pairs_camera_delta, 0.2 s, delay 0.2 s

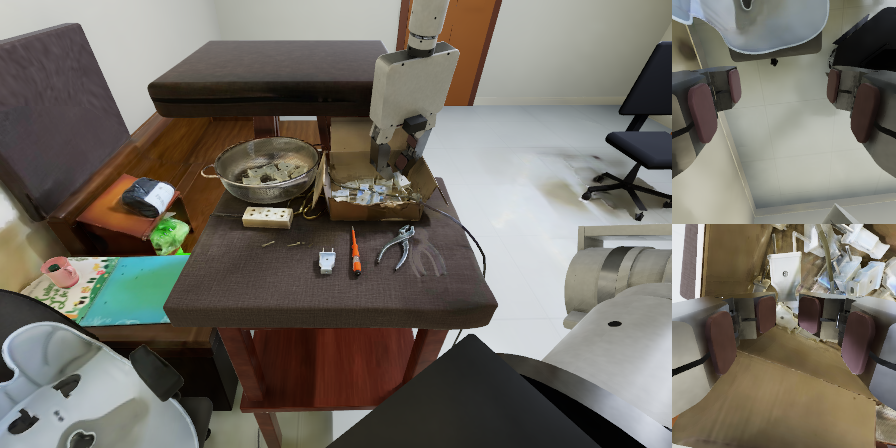R 140 -126 778, -2 62 79, -91 31 -27, 23. L -618 345 365, 4 79 61, 99 4 -11, 102. Base. Head -35 40. Camera 475, 0 -76 -65

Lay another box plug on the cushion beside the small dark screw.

R: position x=-3 y=-14 z=-18 rotation rx=+0.4 ry=-0.4 rz=+0.2 grip=-1 | L: position x=+0 y=+0 z=+0 | base forward=+0 left=+0 turn_left=+0.0
